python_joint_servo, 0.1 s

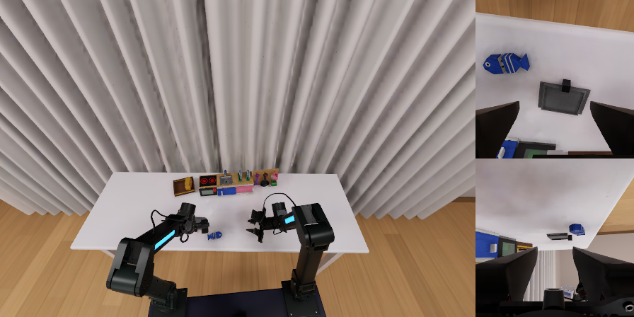R joints 5 106 34 8 -49 -55, 293 -85 75, 21 79 -57, -96 28 3, 42. L joints -14 86 39 -24 0 -15, 283 183 94, 30 -8 -95, -2 100 -9, 82. Camera -112 -5 1016, 68 -4 -73, -6 -100 0
right.servo_j([0.082, 1.846, 0.594, 0.145, -0.862, -0.962])
right.gripper.move(0.042)
left.servo_j([-0.244, 1.510, 0.687, -0.418, 0.000, -0.268])
left.gripper.move(0.082)

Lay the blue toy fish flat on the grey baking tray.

right.servo_j([-0.032, 1.747, 0.569, 0.025, -0.859, -1.011])
right.gripper.move(0.043)
left.servo_j([-0.308, 1.575, 0.729, -0.448, -0.041, -0.357])
left.gripper.move(0.083)
